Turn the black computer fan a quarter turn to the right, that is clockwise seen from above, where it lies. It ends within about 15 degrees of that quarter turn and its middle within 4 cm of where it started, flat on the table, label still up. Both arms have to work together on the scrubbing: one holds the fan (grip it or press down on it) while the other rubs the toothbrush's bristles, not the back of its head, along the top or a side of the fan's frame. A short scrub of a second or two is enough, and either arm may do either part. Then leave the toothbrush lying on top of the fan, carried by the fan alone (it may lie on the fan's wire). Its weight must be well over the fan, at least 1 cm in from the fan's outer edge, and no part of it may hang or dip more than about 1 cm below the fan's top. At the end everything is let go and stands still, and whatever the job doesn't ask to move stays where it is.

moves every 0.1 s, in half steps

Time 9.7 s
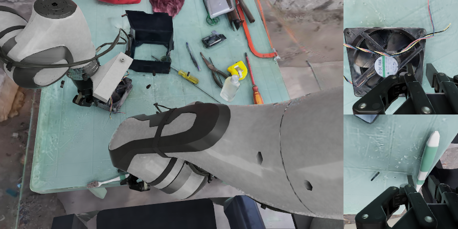C565 R477674282447583482528497404031e569532256 L455668338500600500460500408028e397529267

R501518502 L498506493
R504518501 L498502493
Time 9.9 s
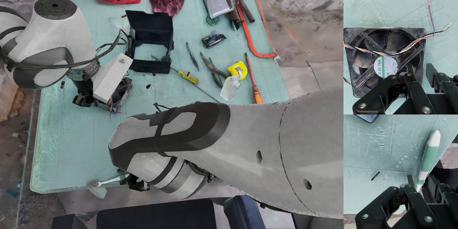C565 R477674282446582482528497404031e569532256 L454668338500600500460500408028e397529268

R504518501 L498502493
R504518501 L498502493
R504518501 L498502493
R504518501 L498502493
R504518501 L498502493
R506518501 L498502493
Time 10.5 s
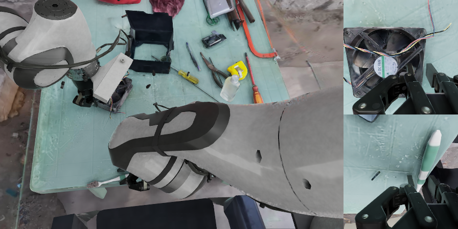C565 R477674282446582482528497404031e569532256 L454668338500600500461500408028e397529268

R506510500 L498502493500500500472
R506504500 L498502493500500500472
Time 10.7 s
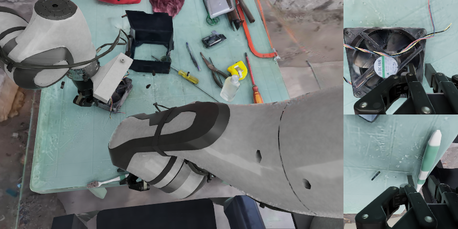C565 R477674282446582482528497404031e569532256 L455668338500600500460500408019e397529268

R506504500499500498468 L498502493500500500476
R506504500499500498468 L497500495500500500486
